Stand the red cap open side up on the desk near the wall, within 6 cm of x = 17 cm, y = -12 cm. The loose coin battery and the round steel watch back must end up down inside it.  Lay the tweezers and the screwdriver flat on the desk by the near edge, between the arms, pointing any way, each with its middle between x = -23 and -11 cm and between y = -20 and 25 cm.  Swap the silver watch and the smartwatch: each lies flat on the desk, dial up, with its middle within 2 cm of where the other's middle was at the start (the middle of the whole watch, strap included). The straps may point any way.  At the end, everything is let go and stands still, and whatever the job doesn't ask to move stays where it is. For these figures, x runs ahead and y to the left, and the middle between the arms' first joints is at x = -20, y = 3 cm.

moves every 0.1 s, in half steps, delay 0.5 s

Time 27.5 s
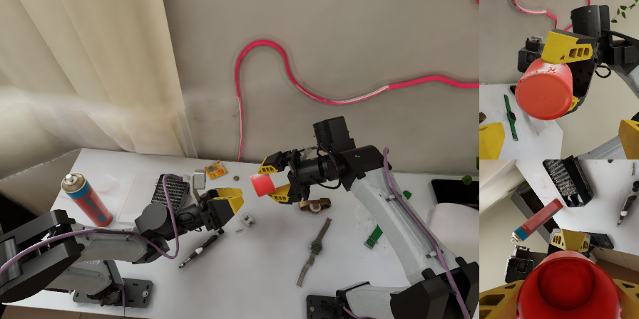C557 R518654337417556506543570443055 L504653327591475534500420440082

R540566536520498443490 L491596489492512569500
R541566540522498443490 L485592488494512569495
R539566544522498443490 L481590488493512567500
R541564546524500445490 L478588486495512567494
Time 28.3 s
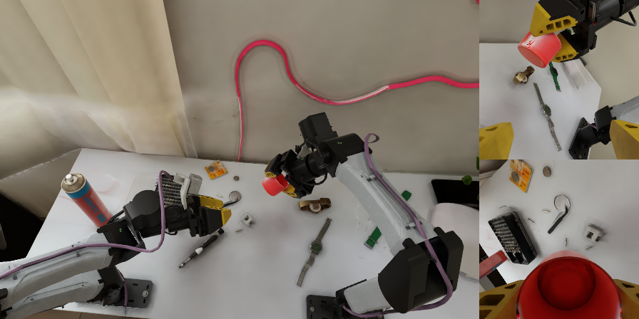C557 R528673347451586515575550456055 L496666324594517528531427439069

R546568547524502443490 L468578487497510563500
R545572545524502445490 L468574487497510563494
R543576543522502447490 L466572488499510563500
R536578534519502458490 L466568488499510563494
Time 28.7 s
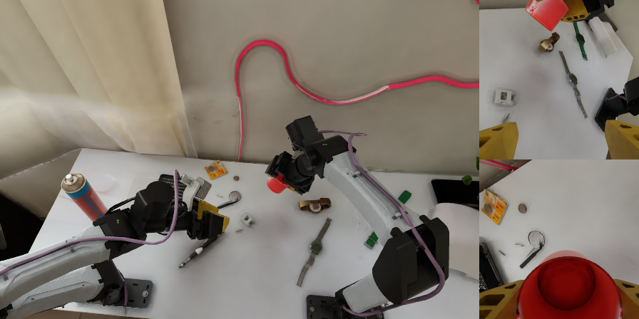C557 R533682353473593524586534462055 L494675322587544522548438438061

R530576531516502466490 L463566490499508563500
R521570522513502476490 L461564492499508563495
R514566519510502485490 L459564493499508563500
R509544511509502489490 L459562493499508563494
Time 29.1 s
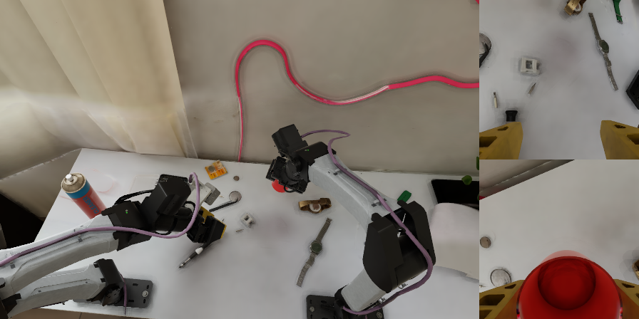C557 R537693359497595532593515465055 L490684320572567518561452436055

R507522507507502493490 L459562491499508563500
R507506505505502493490 L459556493501506560495
R506502501503502494490 L457552493501506558500
R508504497501502494490 L461538496501504542500
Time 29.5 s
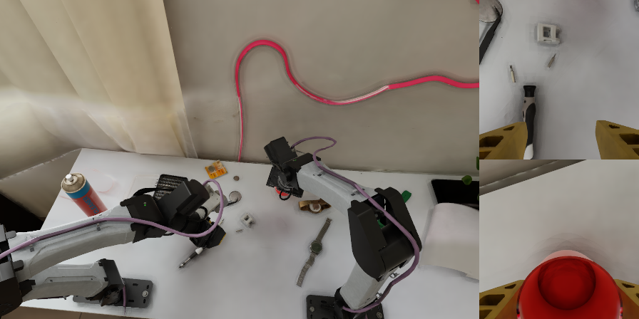C557 R541706362510593537594503466055 L488692319551585514568470433048

R509506495501502492490 L468524500499502528500
R508506495499502494526 L472512499500500518500
R507506493500502496526 L480510498499500512500
R506504495498502498523 L484508500499500510500
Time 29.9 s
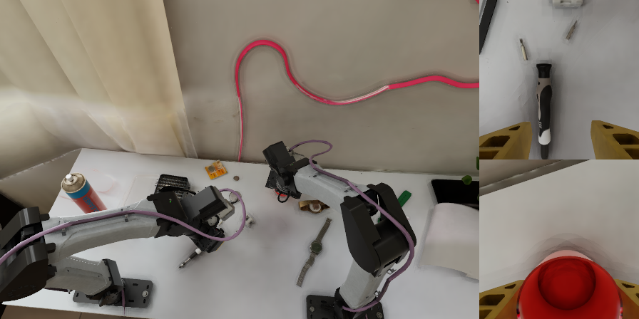C557 R541710364511591539594503466055 L485699317527595512570489430042

R504504496 L486508498497500510500
L488508497497500508500
L492508499499500506500
L494504501
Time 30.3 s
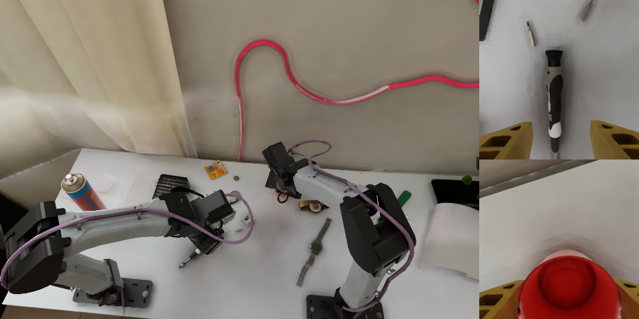C557 R541710364513591540594502466067 L482702317517598512570497429041

hold
hold
R502476498
R502452498
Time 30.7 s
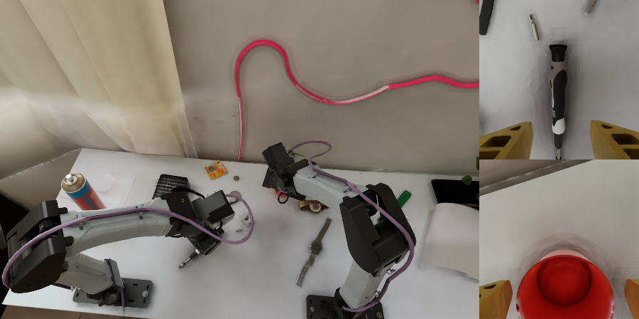C557 R542710364514591540594501466079 L481703317514598512570499429041

R516428496498502502500
R532408498500506504500
R555422490499508508496
R575446484495510511500
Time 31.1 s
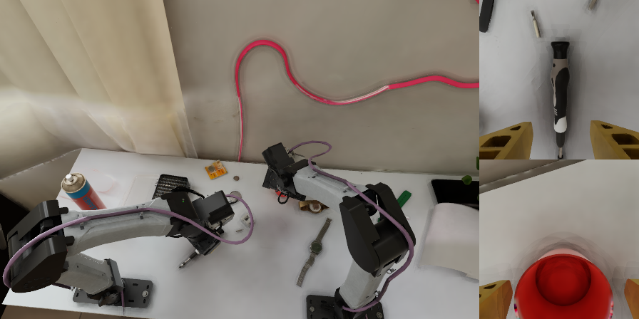C557 R542710363514591539594500466079 L480703317513598512570500428041

R584474476491510511492
R583494469487508512495
R573498466487504512500
R569494470489502513495
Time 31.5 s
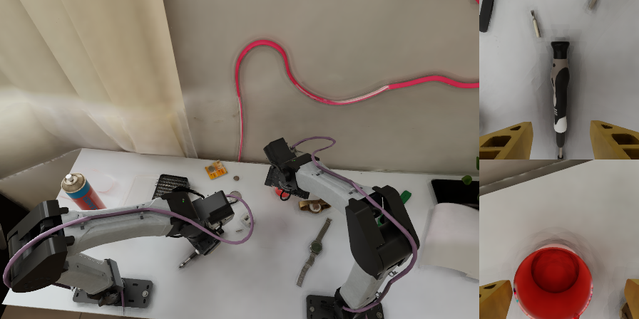C557 R545704363516592537593498464079 L480703317513598512570500428041

R569490472491502513495
R568490474491502513500
R569492472491502513495
R569492472492502515495
